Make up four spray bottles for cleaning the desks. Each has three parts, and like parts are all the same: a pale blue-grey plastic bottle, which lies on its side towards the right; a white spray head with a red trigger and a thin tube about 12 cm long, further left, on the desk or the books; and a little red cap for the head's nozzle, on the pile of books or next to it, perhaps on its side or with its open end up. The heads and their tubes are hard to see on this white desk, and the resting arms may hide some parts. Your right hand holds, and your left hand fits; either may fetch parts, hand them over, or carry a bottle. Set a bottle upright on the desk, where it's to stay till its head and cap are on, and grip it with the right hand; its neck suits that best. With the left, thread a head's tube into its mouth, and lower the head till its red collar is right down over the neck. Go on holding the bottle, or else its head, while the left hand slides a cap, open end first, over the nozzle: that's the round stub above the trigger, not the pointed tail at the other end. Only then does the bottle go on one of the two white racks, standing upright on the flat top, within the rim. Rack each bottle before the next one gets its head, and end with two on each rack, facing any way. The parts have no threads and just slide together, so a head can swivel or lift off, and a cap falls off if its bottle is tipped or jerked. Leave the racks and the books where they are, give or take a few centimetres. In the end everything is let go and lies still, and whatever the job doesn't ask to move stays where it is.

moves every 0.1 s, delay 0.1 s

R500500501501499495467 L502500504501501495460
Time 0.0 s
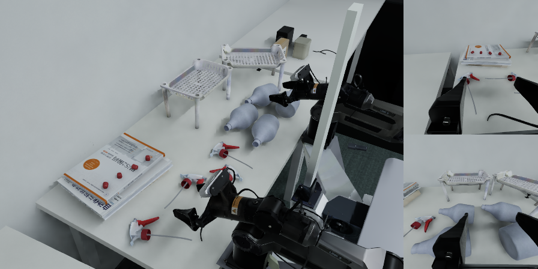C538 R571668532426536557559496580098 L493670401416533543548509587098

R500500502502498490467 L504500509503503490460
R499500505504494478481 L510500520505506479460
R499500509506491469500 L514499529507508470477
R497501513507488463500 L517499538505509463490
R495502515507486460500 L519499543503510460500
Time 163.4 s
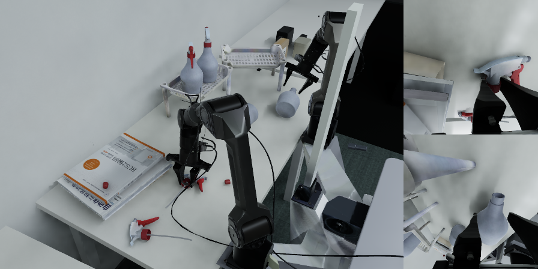C538 R596689570462592491588533465063 L491704447492597477592499462030

R502513501499499498500
R502512501499499498500
R501511501499498498500
R501511502499498498500
R501509502
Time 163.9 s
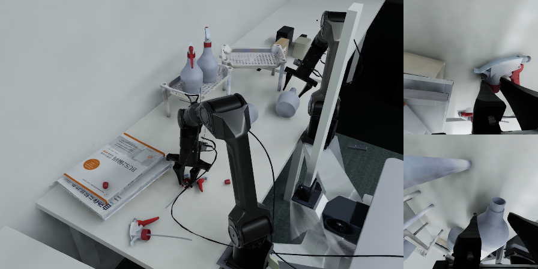C538 R596694570463592488588531464063 L491704447492597477592499462030

R502507502500499498500
R502506502
R501505502
R501504502
R501503502
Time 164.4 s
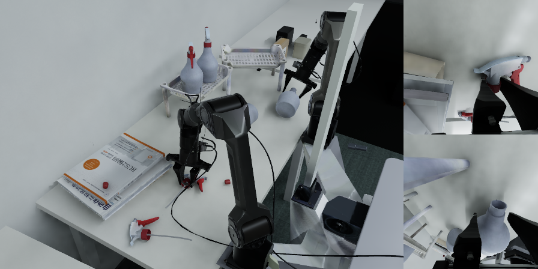C538 R596696570463592487588530463063 L491704447492597477592499462030

R501502501
R501502501500498498460
R501502501500499498460
R501501501500500499460
R501500502500500499462
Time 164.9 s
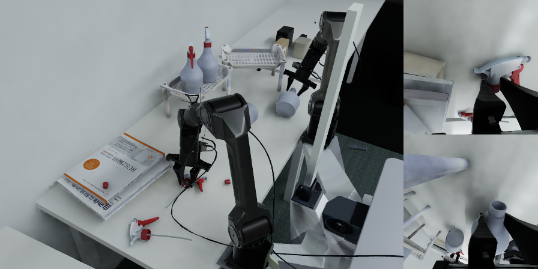C538 R596696570464592486589529464039 L491704447492597477592499462030

R501500501500500499463
R501500501500500499464
R500500501500500500465
hold
hold
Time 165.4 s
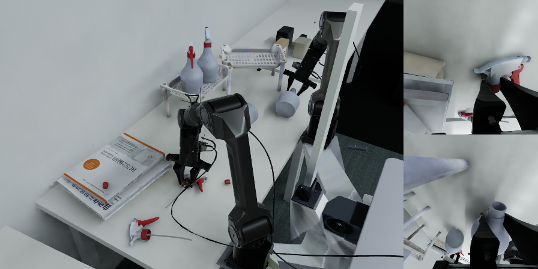C538 R596696570465592486589529464036 L491704447492597477592499462030

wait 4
R500495500502500500490 L500493499
R500489501 L500485499501500501500
R499479501505501500490 L500469501505500503500
R497470501508502500490 L499454503508501505500
R490468501509508498490 L499452507512501507500
R485472500508514495490 L499457509514502508500
R475475500512518494490 L498465512516501509500
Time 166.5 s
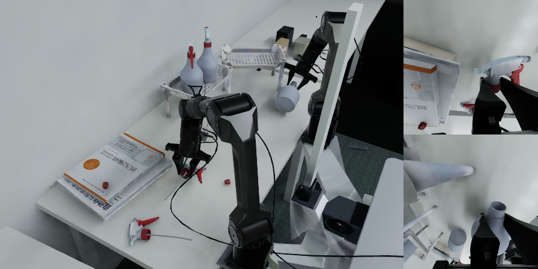C538 R594687572467594497588530462035 L490691448486598488592508462030

R470475502517519494490 L497469516517500510500
R463470504526514496490 L496471519519498511500
R458466504532508499490 L495472519520497511500
R455463501536497502490 L495472519520496510500
R454461499538489503490 L494472520521495510500
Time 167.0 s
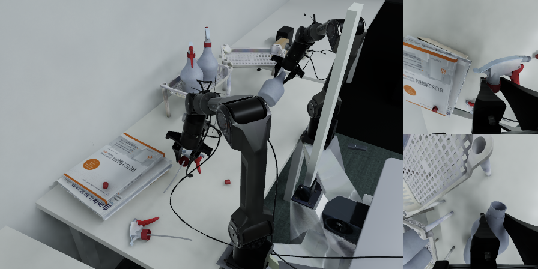C538 R580677572474592529584536460035 L489684452475597508591526468030

R455462496537481502490 L494472520521494509500
R456463493535476502490 L494472520522494508500
R458465489533472500490 L495472520522495507500
R460467485532470499490 L495471520522495507500
R460469481531468498490 L495470520523495506500
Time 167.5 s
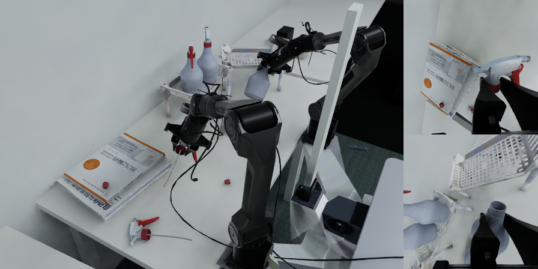C538 R560664568457568559589544514035 L485676458463588531589542486030

R461470478530467497490 L496469520523496506500
R461472473529466497490 L496468520524497505500
R461473469529465496490 L496467520524498505500
R460475462527464497490 L497465520524499504500
R459477458525462497490 L497464519524499504500
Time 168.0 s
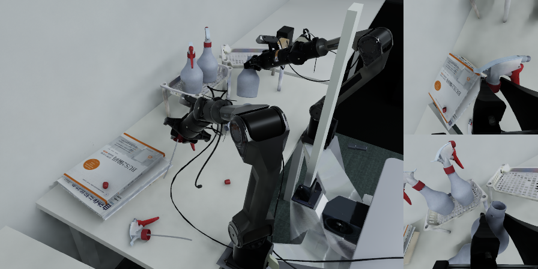C538 R545656559434550556573525563035 L484669464457575549587549502030

R458481449520460498490 L498463518524501503500
R456485441515458498490 L499462517525502502500
R454491433509456498490 L501460517524504502500
R456497430504456498490 L502459517524505501500
R460504428499456497490 L505458515524507500500
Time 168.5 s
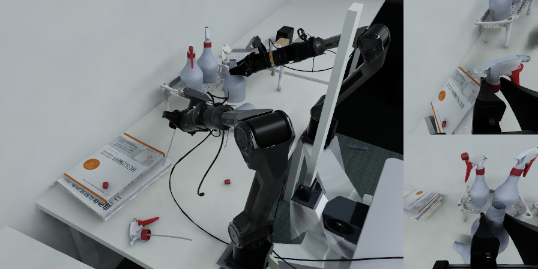C538 R527651537412543522526503597035 L483659470456557569586549514030

R463508428497456496490 L506457514523509499500
R467512432499457496490 L510457512522511496500
R470514436501457498490 L513457511520512495500
R473516443505458503490 L515458509519513493500
R475516448508459507490 L515458507518513492500
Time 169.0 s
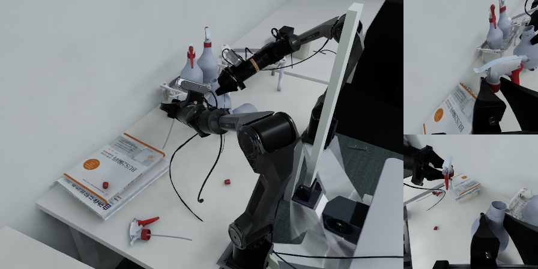C538 R512657510419549467464504593035 L484647474466538586589541517030

R475516454508463511490 L516458506517513490500
R475516458506465514490 L516456505516513489500
R475517462498472512490 L516457503515513488500
R475517464491478510490 L516458501513513487500
R479515471486487505490 L516460499512512487500
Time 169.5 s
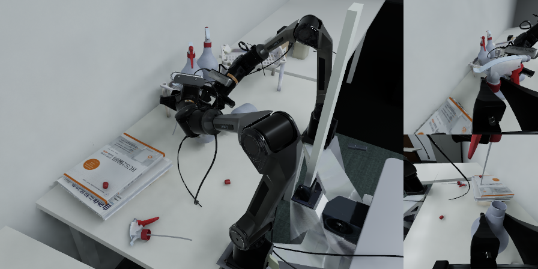C538 R501668492440543433424493564035 L489636476486524596597523509030

R482513478485492502490 L516462498510512486500
R488510487489497501490 L515466498509512487500
R493507493493499501490 L515469500508511487500
R496504497496500502490 L512480508505508491500
R497502499497500502490 L508490515503506494500
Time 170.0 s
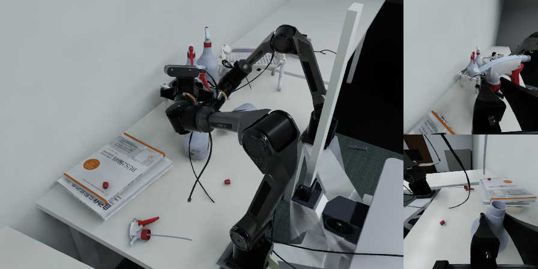C538 R497677485447534422418501557035 L494626475503514599600503496030

R497501499 L505498522502503497500
R498502500 L506501526503502499500
R498503500 L505501527503501500500
R499505500 L502501527
R499505501 L501497521
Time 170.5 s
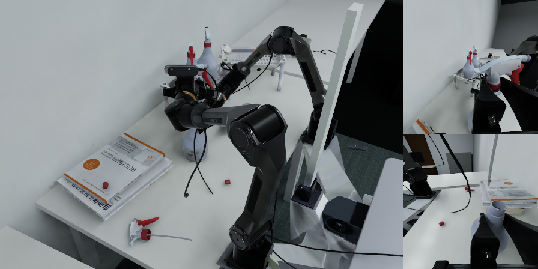C538 R496677484447531421417500556035 L496629483508513599600498492030

R499506501 L501495516
R499505501 L501491510
R499505501 L501490506
R499505501 L501489504
R500505501 L501489504
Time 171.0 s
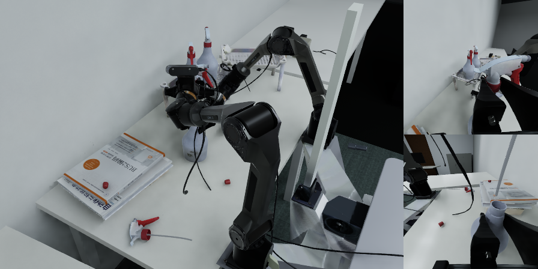C538 R496677484447530421417500556035 L496631487508513599600498492030

R500505501 L501489504
R500505501 L501489504
R500505501 L500491503
R501504501 L500494502
R501504501 L500497501
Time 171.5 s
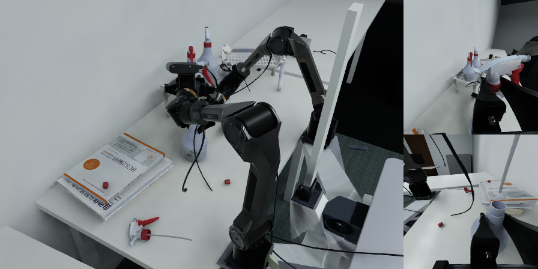C538 R495677484446529421417501556035 L496629488508512599600499492030

R501504501
R501503500
R501503500
R501503500 L500501500500500500508
R501503500 L500503500
R501503500 L500508501
R501503500 L501513502
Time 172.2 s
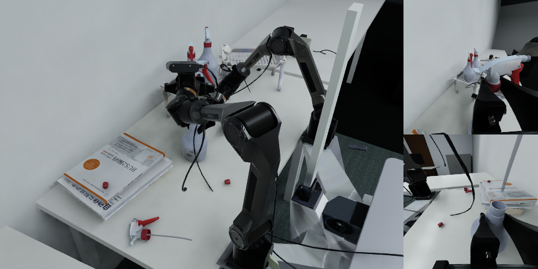C538 R496677484446529421417500556035 L496629488507511599600500493031

R501503500 L501521502
R501503500 L501527501
R501503500 L501533500
R501502500 L502536499
R501503500 L501535498
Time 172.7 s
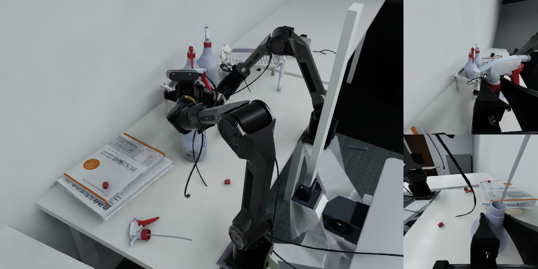C538 R496677484446529421417500556035 L495639489506512599600500494031

R501503500 L501532498
R501503500 L501525498498501500500
R501503500 L502520498495501500500
R501503500 L502514497489501500500
R501503500 L502513496483501500500
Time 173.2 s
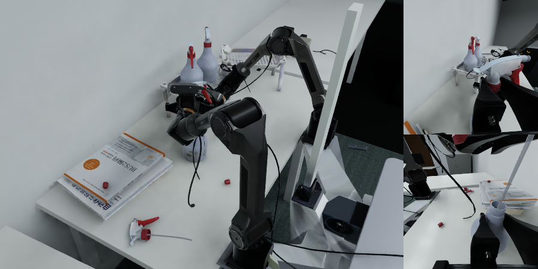C538 R496677484446529421417500556035 L495648489507517598600500493031

R501503500 L501510496479501501500
R501503500 L501506495479501502500
R501503501 L498509494484500501500
R501502502 L497512494489499500500
R501502502 L497520494499499496500
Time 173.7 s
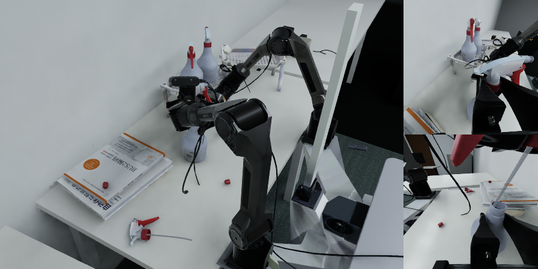C538 R496677483447529420417499555035 L497650489510537593600498491031

R501503502 L496524494506499493500
R501502502 L496524495507499493500
R501502502 L497519496508499493500
R501502502 L498514497509500494500
R501502501 L498512497509500494500
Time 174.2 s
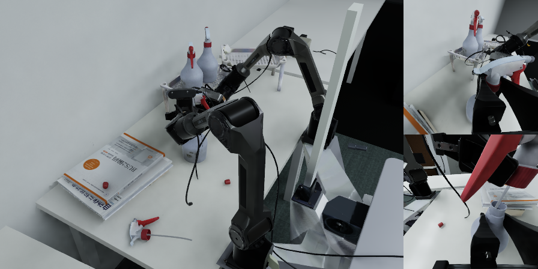C538 R496677484447529421417500556035 L495658488510531595599491492031

L498511497507500495500
L499509497506500495500
L499509496505500495500
L500509496505500495500
L500509496505500495500
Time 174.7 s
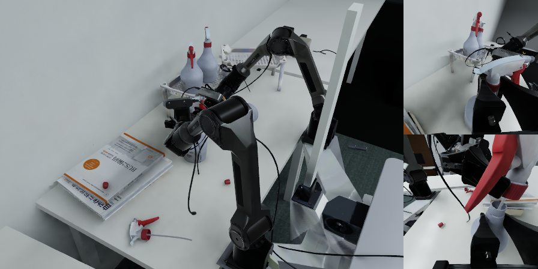C538 R496678484446529421417500556035 L494662488511522597599485492031

L500506496503500496500
L500504496502500497500
L501502496
L501502496
L501502496
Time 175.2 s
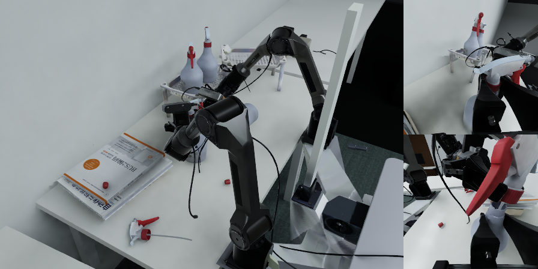C538 R496678484446529421417500556035 L494663488511519598598482493031

L501502496
L501502497
hold
hold
hold
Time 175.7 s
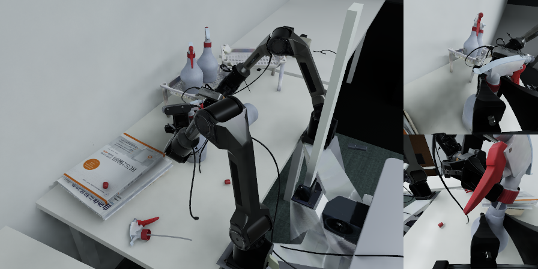C538 R496678484446529421417500556035 L495664487511518598598481492031

hold
L501501499501500501504
L503501499503499501500
L502501499
hold
L502502501
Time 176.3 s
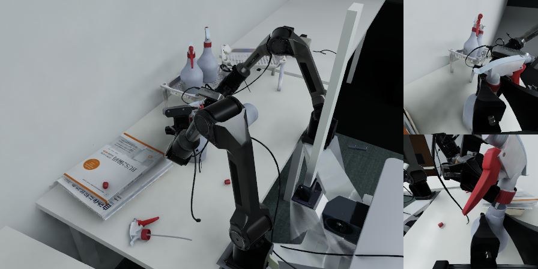C538 R496678484446529421417500556035 L495664486510516598598482493031

L503505501
L503506501
L503506501
L504504502
L506502502
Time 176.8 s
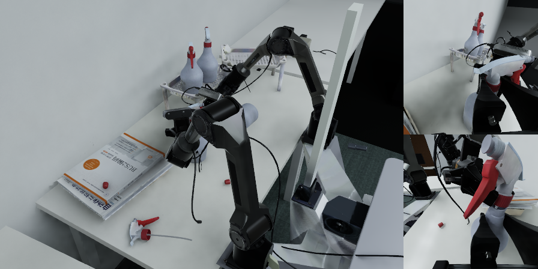C538 R496678484446529421417500556035 L494666486509515598598482493031

L508502503
L509502503
L510502503
L510502503
L509503502
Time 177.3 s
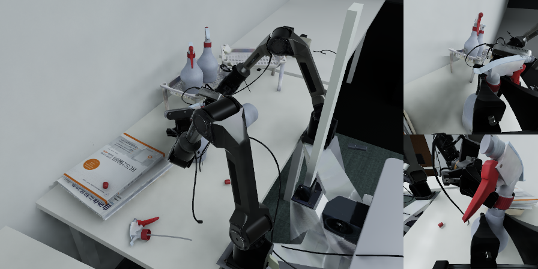C538 R496678484446529421417500556035 L495666487509515599598482494030

L509503502
L507505501498502501500
L506506501498502502500
L504509501496502507500
L503511500495502511500
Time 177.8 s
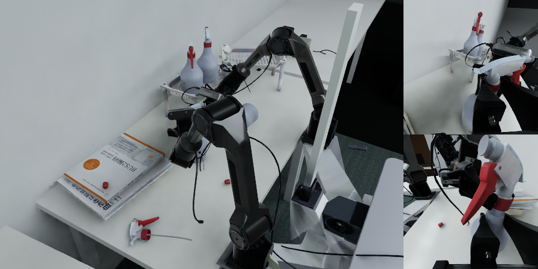C538 R496678484446529421417500556035 L496666487508515599598483494030

L502513500494502513500
L501514499493502514500
L500513499493501513500
L500508500495507509500
L500502500496514505500
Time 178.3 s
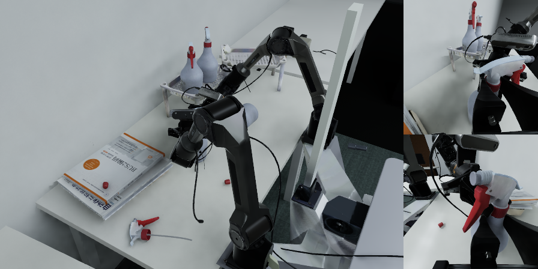C538 R496678484446529421417500556035 L496670487508520598600498492030

L500503500497518502500
L501506499498520500500
L501505499498513499500
L501505499498507500500
L501505499497502500500
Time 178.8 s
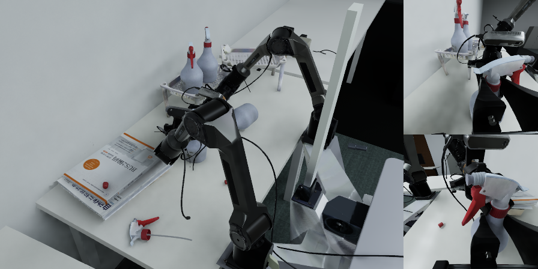C538 R496678484446529421417500556035 L496670487528521594596502471030

L500505500
L500505500
L500505500
L500505500
L500505500
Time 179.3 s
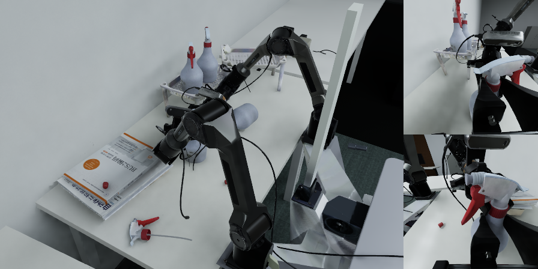C538 R496678484446529421417500556035 L497670487529522593595501470030

L499504500
L499504500
L499504500
L499504500
L500503500
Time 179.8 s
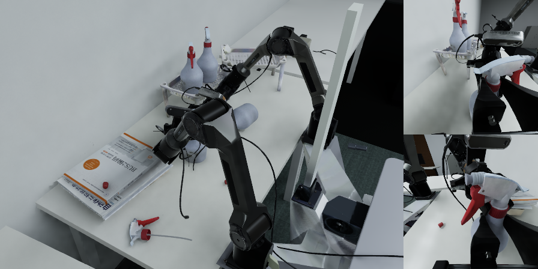C538 R496678484446529421417500556035 L497670487530522593595501469030

L500503500
L500502500
L500502500
L499502500
L499502500
L499502500
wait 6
L500501500500500500514
L500501499500500500508
L501498499
L503494499
L503494499
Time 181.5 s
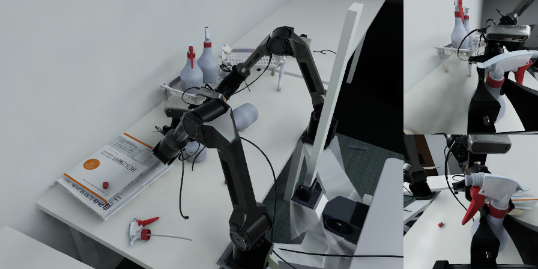C538 R496678484446529421417500556035 L495672487528525593596500471039

L503494499
L502494497
L501494495
L500494490501500500500
L498494486
L496493481499498502500
L494491479498497503500
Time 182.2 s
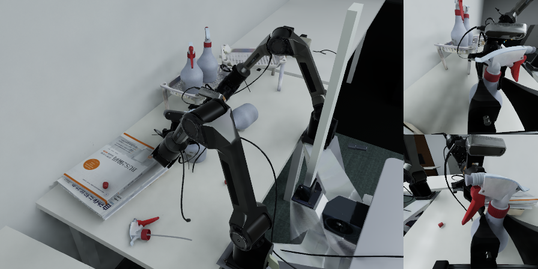C538 R496678484446529421417500556035 L495673483528526592596498471038

L491488478497495504500
L489488478497494505500
L490491483497494510500
L491494488497495515500
L491496492497496522500
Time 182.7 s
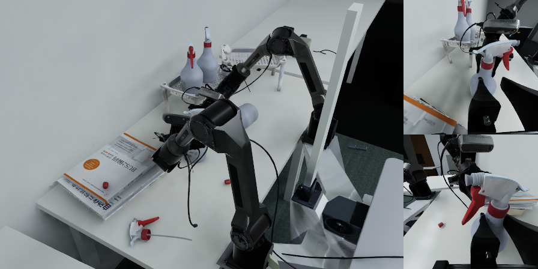C538 R496678484446529421417500556035 L493673474520534592597504477038

L490498494497497527500
L490499494496497531500
L490500494495498534500
L489501493492498537500
L488503492489498539500
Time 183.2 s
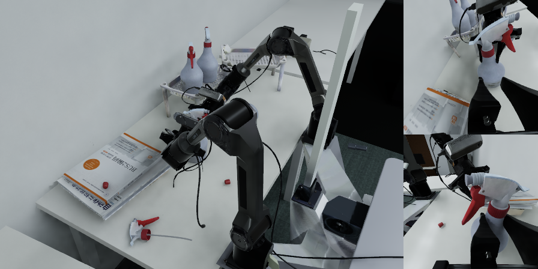C538 R496678484446529421417500556035 L490676470502548588589539476038

L489507490484497538500
L490510489481496536500
L496515485476495528500
L501518482472493520500
L513520480470494510500
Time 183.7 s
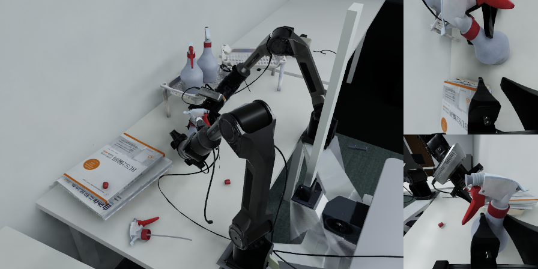C538 R496678484446529421417500556035 L487684464473567569561567459038

L511509487480497502500
L516506489480499495500
L527506490477508488500
L541510488473515482500
L550510488474523479500
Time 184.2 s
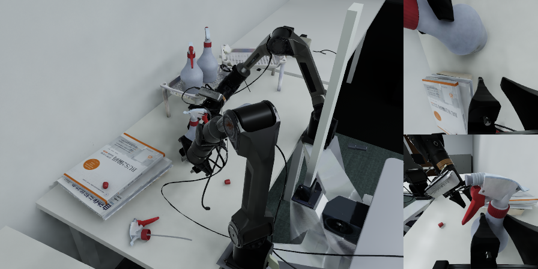C538 R496678484446529421417500556035 L494692455474589539561546435038

L550508488477527478500
L547504489481530478500
L546501490485531476500
L536498493490525480500
L526495497495518485500
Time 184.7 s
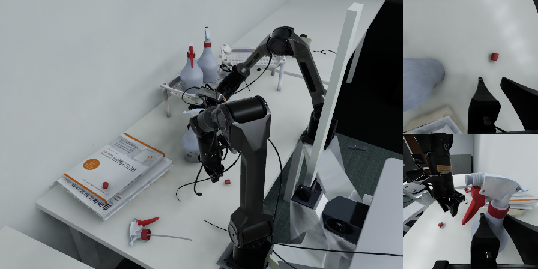C538 R496678484446529421417500556035 L513697448513599510536504407038

L514494502499509491500
L507494505501503496500
L503495506
L501495506
L501495506
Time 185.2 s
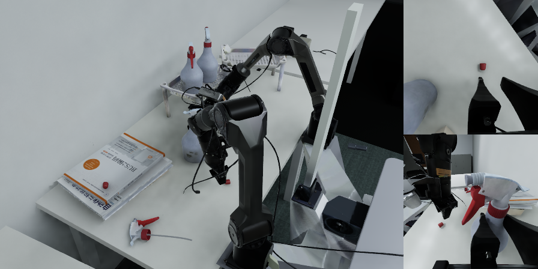C538 R496678484446529421417500556035 L518697447523597503524497403038

L501495506
L501495505
L500496504
L500498502
hold
hold
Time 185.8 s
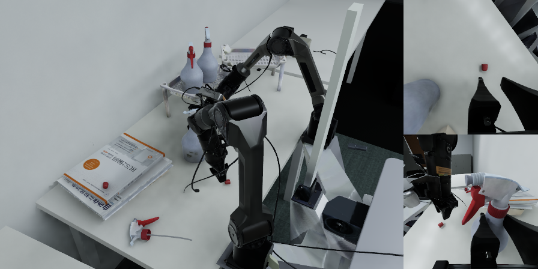C538 R496678484446529421417500556035 L518696448524597504525498403038

hold
L502504502500501500494
L505510504500502500494
L506516504500502500492
L506519505501502500495
L506519503
L505518501
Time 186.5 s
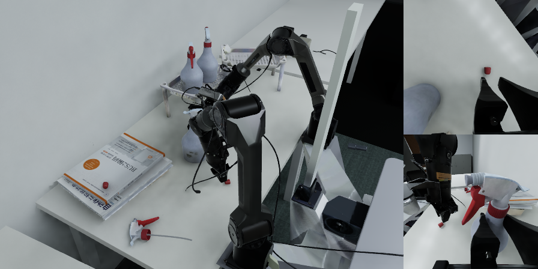C538 R496678484446529421417500556035 L519699450525597505524499403028

L504515500
L504514500
L504514499
L504514499
L503512498
